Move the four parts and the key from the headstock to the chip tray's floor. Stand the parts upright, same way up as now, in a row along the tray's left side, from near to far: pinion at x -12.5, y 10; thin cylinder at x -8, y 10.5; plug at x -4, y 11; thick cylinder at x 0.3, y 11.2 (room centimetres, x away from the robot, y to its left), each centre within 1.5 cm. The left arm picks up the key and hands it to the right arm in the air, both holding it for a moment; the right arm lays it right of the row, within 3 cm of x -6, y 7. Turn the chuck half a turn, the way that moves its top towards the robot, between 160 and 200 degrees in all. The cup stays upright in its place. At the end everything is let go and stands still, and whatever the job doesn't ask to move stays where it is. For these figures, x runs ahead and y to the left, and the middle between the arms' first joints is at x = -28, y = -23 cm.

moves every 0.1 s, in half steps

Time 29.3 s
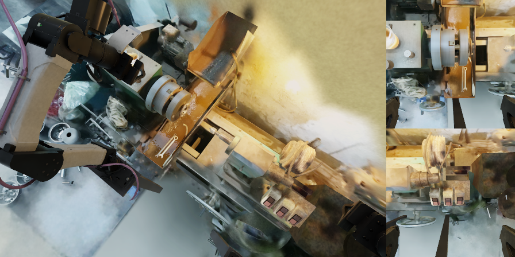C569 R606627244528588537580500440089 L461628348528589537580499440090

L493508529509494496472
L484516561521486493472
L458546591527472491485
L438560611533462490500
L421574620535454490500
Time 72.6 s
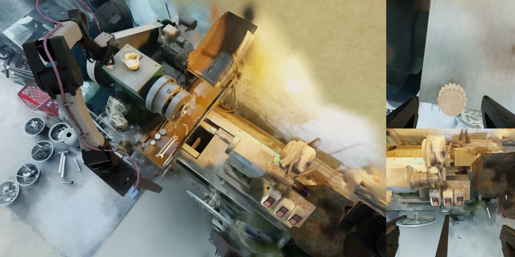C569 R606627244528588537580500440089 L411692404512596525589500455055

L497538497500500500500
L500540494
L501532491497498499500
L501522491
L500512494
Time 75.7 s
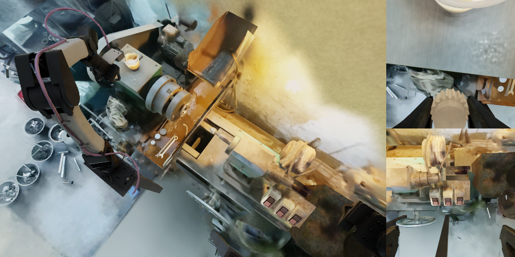C569 R606627244528588537580500440089 L426691378515597519588496452029

L586500390512502503490
L585498397515500505490
L584498401517500504490
L584512410520500502490
L582526417523498499490
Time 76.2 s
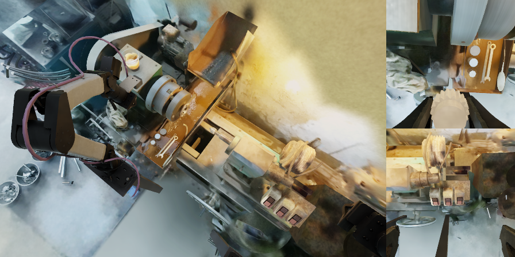C569 R606627244528588537580500440089 L445695350516597520585497447029

L574550438529500496490
L567568459534500492490
L552586485537500489490
L545592503538500486490
L536586518536498487490
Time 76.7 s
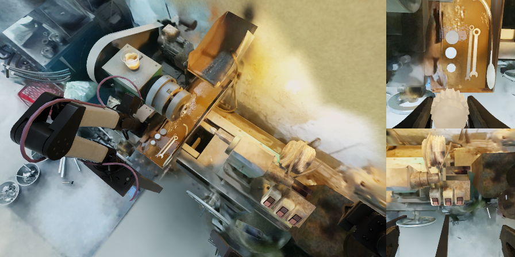C569 R606627244528588537580500440089 L453716330518596521581497442029

L535574526536500487490
L534562540538500486490
L532558545538500486490
L523564538534500488490
L516572532528500490490
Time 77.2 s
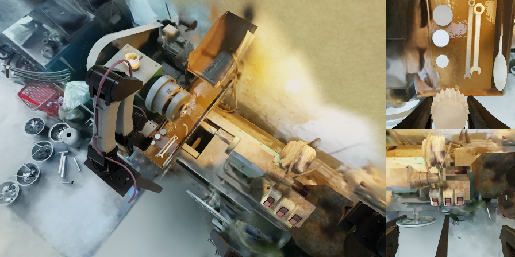C569 R606627244528588537580500440089 L453738322518596520581497441029

L507582527523500493490
L503590523518502497490
L503586523516502497490
L499578518513502499490
L496562517511502500490
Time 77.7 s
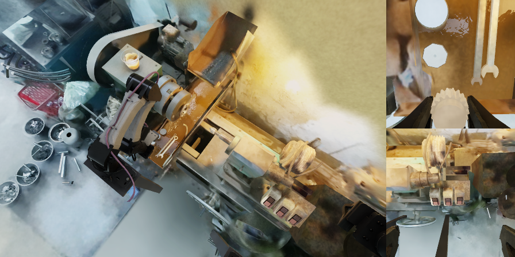C569 R606627244528588537580500440089 L451759319517597519581497441029

L495552513510500502490
L496540510508502503490
L497532508508502503490
L496526506505502502490
L496524506505502502490
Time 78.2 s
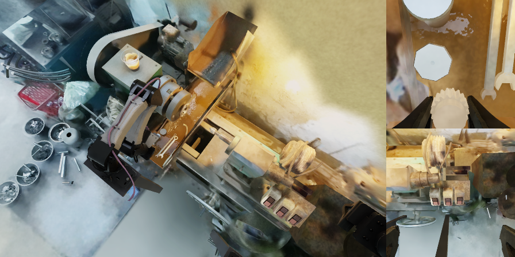C569 R606627244528588537580500440089 L450767319518596520581497441029

L496514506506502504490
L493506505506502504490
L493500505506502504490
L495500504505502502490
L495500504
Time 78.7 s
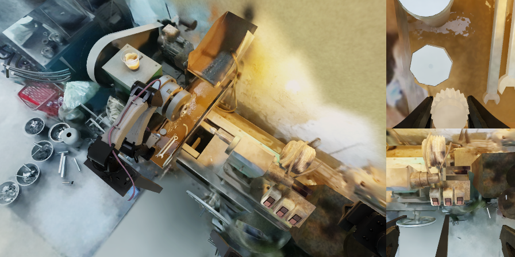C569 R606627244528588537580500440089 L451769319518596520581498441029

L493500505504502505490
L495500504
L495500504
hold
hold
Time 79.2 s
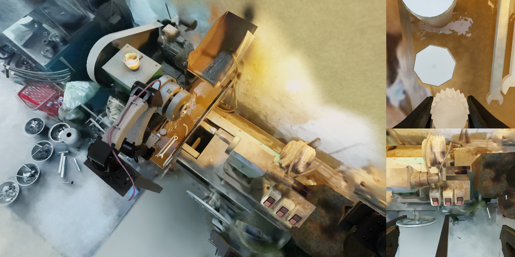C569 R606627244528588537580500440089 L450769320517596522580499440029

hold
hold
hold
L502500499500500500514
L502500499500500500508
L500500500500500500507
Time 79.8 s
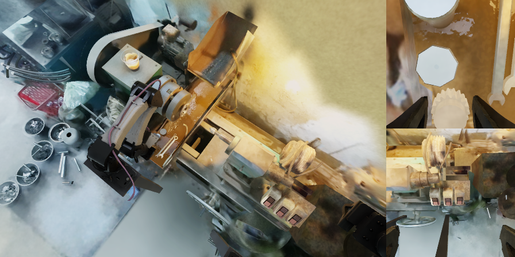C569 R606627244528588537580500440089 L450769320516596522580500441038

hold
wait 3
L500480496497498499500
L498462494496498500500
L492430482491498504500
L492408475486498508500
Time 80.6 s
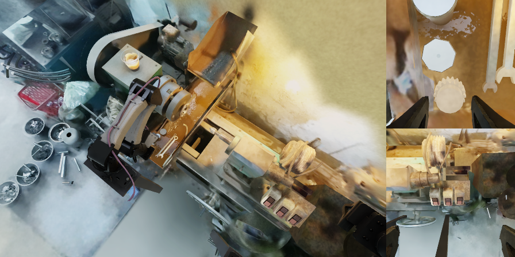C569 R606627244528588537580500440089 L449762319515597520580500441037

L486386467481498510500
L483374459475500513500
L478380459474498515500
L476392458473498518500
L467410458473498522500
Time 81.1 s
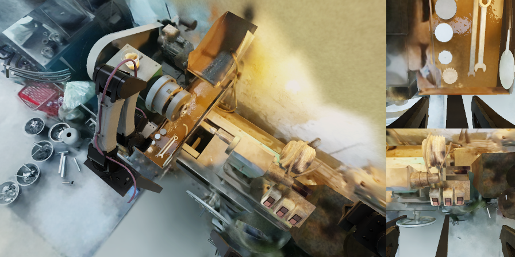C569 R606627244528588537580500440089 L452736323515597520580500441037

L456418453470498528500
L449416456472496536500
L444410465474494541500
L452386501483494546500
L453368522489492550500
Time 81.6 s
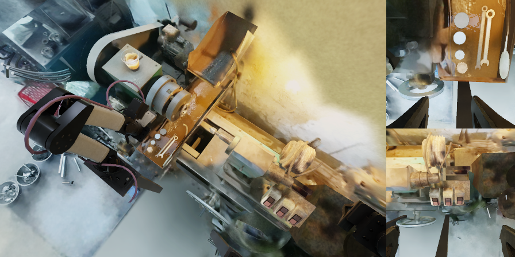C569 R606627244528588537580500440089 L451714329502598521581510442037

L464360554497490554500
L473358579502490556500
L483378605503490558500
L491396623505488559500
L497422632504488561500
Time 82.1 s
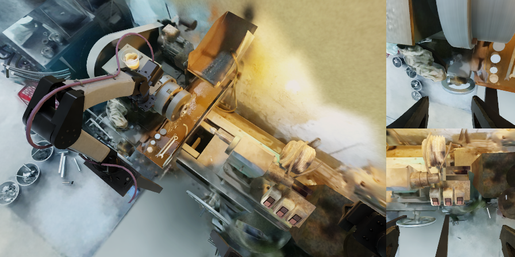C569 R606627244528588537580500440089 L454691352478594527579533448037

L500434634504490561500
L494440641502490562500
L488442646503492564500
L474452644504492561500
L460460641504490561500
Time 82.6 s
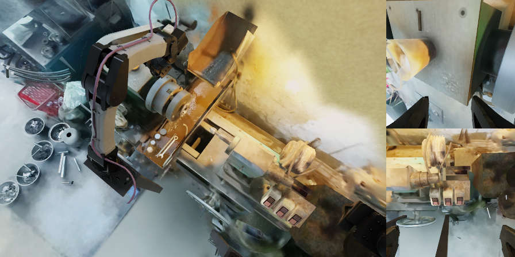C569 R606627244528588537580500440089 L461682390448579532565561455037

L443474617503488553500
L440482599502490545500
L445488565498492536500
L456488551499496529500
L470488526500498520500
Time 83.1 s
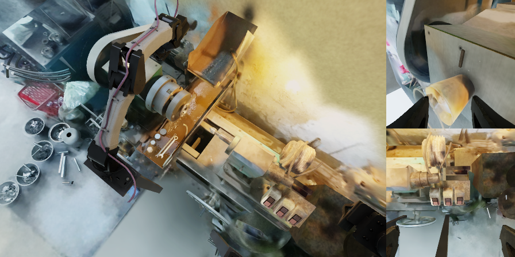C569 R606627244528588537580500440089 L456683411433567532556574462037

L480490509499498513500
L482488499498498510500
L484488498498498510500
L484490498498498510500
L483494496498498510500
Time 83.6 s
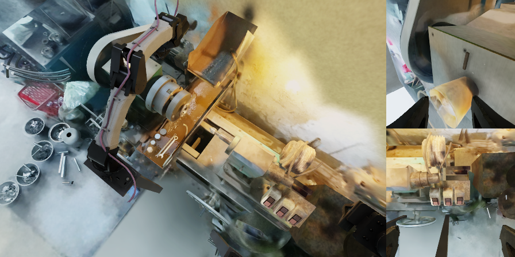C569 R606627244528588537580500440089 L455683412432566532555575462037

L483494496497498508500
L483494496497498508500
L486494497499498507500
L488496498
L493496499
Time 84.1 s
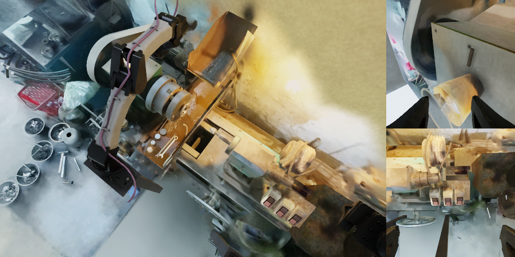C569 R606627244528588537580500440089 L454682411430564531553576462037

hold
hold
hold
hold
L490504508500498500540
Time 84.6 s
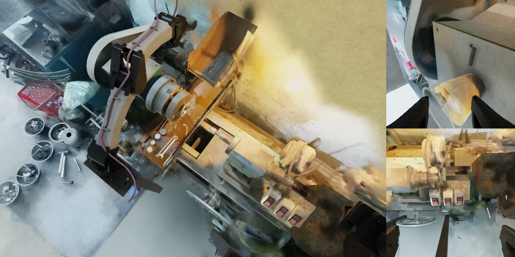C569 R606627244528588537580500440089 L453682411429564531552576462046

L482508514500498500540
L468514522499496503535
L460516523499494503514
L457518531500494504507
L455518532498494505500
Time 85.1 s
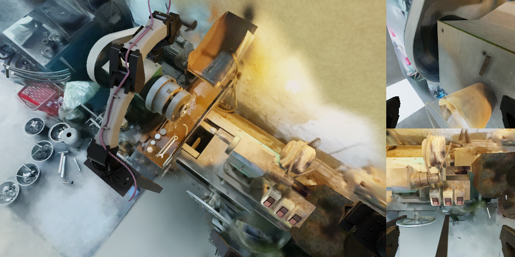C569 R606627244528588537580500440089 L446684416427563528554577466089

L456518529498496505500
L460518523496498506500
L468514516493500505500
L479512517
L484512513
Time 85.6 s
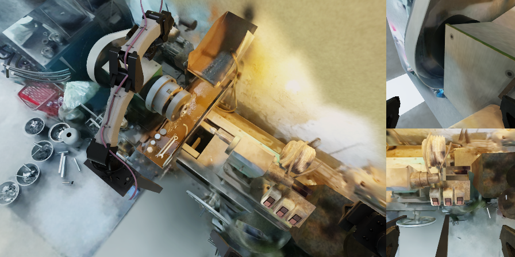C569 R606627244528588537580500440089 L439688420425561525553578468089

L489512509496502502500
L490510508
L493514509
L492514508
L491518510
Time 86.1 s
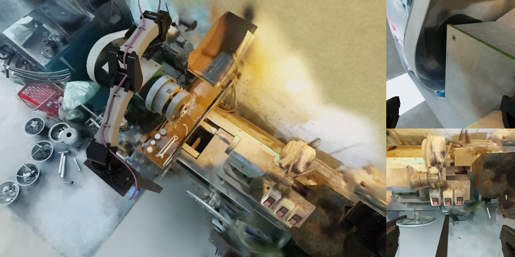C569 R606627244528588537580500440089 L436689421425561524553578468089

L491520510
L494516507
L498514505
L501514502
L503512501
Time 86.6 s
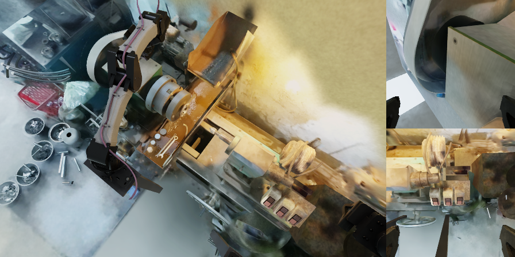C569 R606627244528588537580500440089 L435690422425561524553578468089

L503512501
L503506501
L503504501
hold
hold
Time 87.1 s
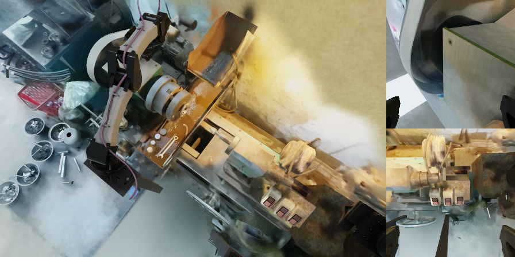C569 R606627244528588537580500440089 L435691422425561524553578466089

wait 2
L502504499
L501510497
L510510492
L519502490
L533498482
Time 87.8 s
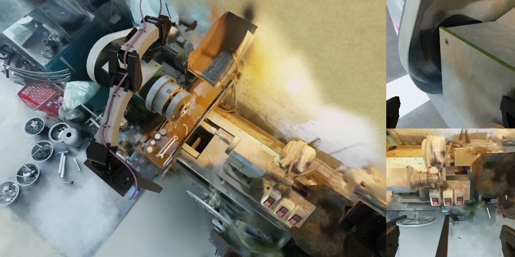C569 R606627244528588537580500440089 L435693421423558525550580466089

L544498475500498494500
L553500467499498492500
L562500463498500490500
L561502464498500490500
L554500462497498488500
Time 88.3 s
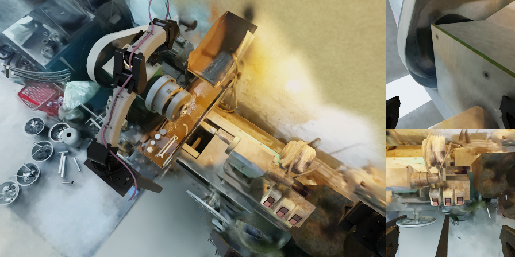C569 R606627244528588537580500440089 L442693418422557526548581467089

L555500460496496484500
L560502457495496483500
L562502456495498483500
L561502459495498483500
L544490471494498481500
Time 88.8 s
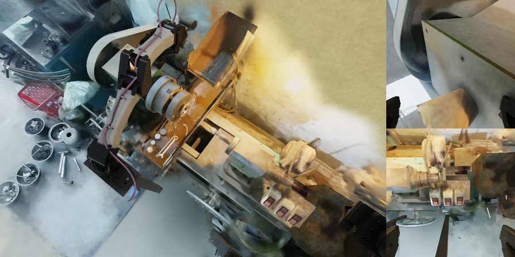C569 R606627244528588537580500440089 L449693413422557526548581466089

L526480480493496479500
L525474481488500466500
L527468482484506457500
L536464478480512448500
L539460486484514442500
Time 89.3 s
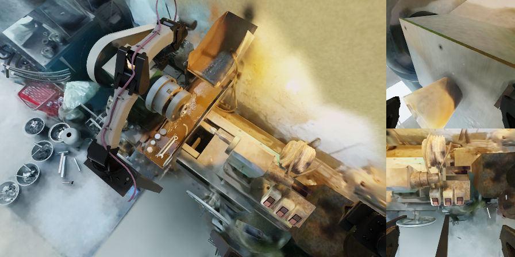C569 R606627244528588537580500440089 L454693409431569521557570456089

L539464490485514439500
L537470491484514442500
L534478494489512453500
L534482492488512457500
L535482490488512457500
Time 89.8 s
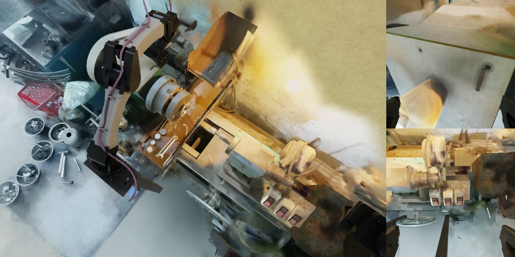C569 R606627244528588537580500440089 L458692406455588516570545445089

L535476490488510457500
L531470491490510456500
L531468491491508458500
L527466493495506467500
L524466496499504477500
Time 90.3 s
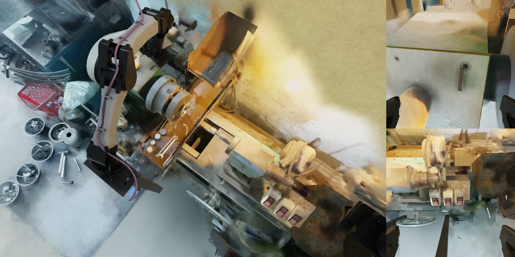C569 R606627244528588537580500440089 L460693405471595509574528439089

L521464498501504482500
L517462499503502486500
L513462501503502488500
L513462501503500488500
L510464502504500490500
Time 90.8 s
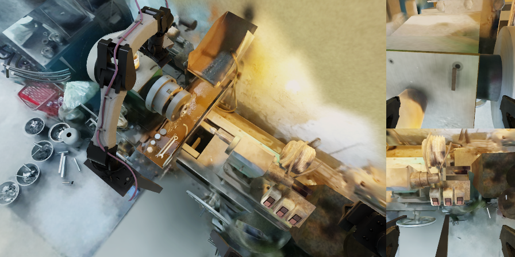C569 R606627244528588537580500440089 L462692404476597509574524438089

L506470504506500493500
L502482504
L499496503
L498508501
L498510501
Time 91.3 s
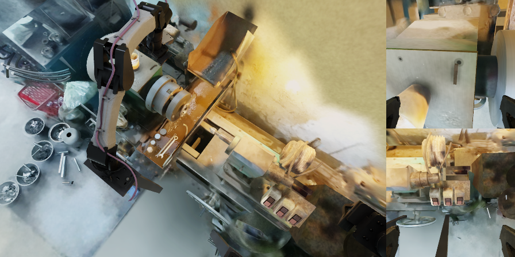C569 R606627244528588537580500440089 L463687405479597511575524438089

L500510500
L500510500
L500510500
L500510500
L500508500
L499508498
L499508498
L497518497494500500460
L493528494488500498460
L491542493481500497460
L488550492477500497472
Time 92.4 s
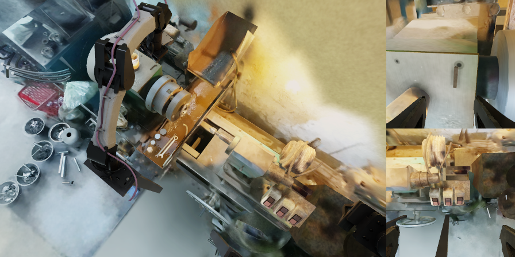C569 R606627244528588537580500440089 L462690405479597508575521438035

L488554488477500497480
L490550481477500497494
L494542481481500495500
L496532486485500495500
L497528488490500496500
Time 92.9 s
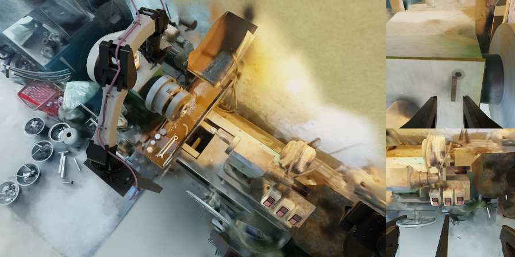C569 R606627244528588537580500440089 L460698404480598499576515437022

L498526490490500498500
L499526492493502499500
L498532490493502499500
L498534490493500499500
L496532491493500499500
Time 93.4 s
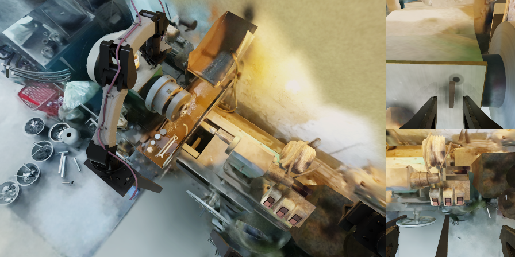C569 R606627244528588537580500440089 L460701404481598498576514436022

L498524494
L500522494
L499520492493500499500
L498520490493500499500
L498520490493500499500
